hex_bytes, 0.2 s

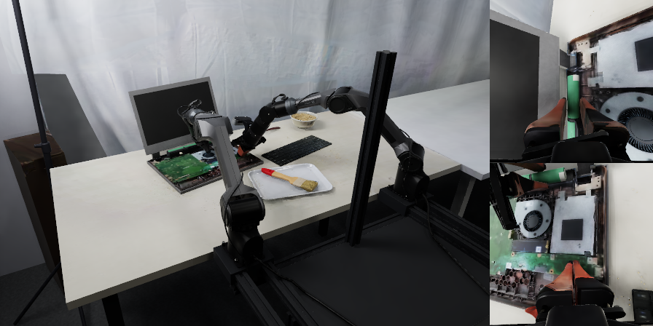R -17 638 1254, -47 85 22, 71 22 66, 0. L -172 630 1338, 5 76 65, 48 55 -68, 18. Camera 665, 0 48 88, 100 0 0

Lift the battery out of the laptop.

7FD801806800800800FFF8337C77A580580180DFFF
